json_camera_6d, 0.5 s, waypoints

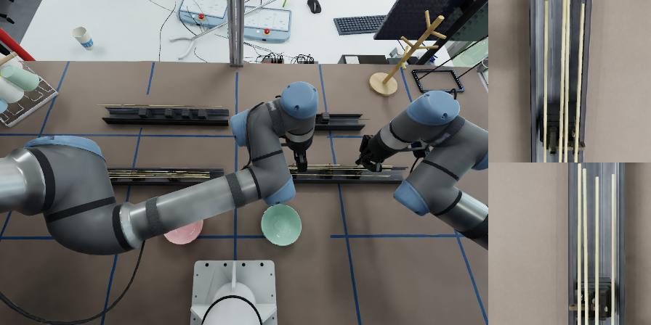R 395 -2 742, -2 37 93, 0 93 -37, 0. L 182 -24 732, 21 34 91, -5 -93 36, 88. Camera 808, 2 -37 -93
{"right": {"position": [0.395, -0.002, 0.742], "rotation": [1.000, 0.010, 0.023, -0.001, 0.929, -0.369], "gripper": 0.000}, "left": {"position": [0.182, -0.024, 0.732], "rotation": [-0.976, 0.124, 0.179, -0.052, -0.931, 0.362], "gripper": 0.088}}

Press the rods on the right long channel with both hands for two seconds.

{"right": {"position": [0.394, -0.002, 0.742], "rotation": [1.000, 0.012, 0.024, -0.002, 0.931, -0.365], "gripper": 0.000}, "left": {"position": [0.192, -0.011, 0.728], "rotation": [-0.977, 0.079, 0.201, 0.000, -0.931, 0.365], "gripper": 0.087}}
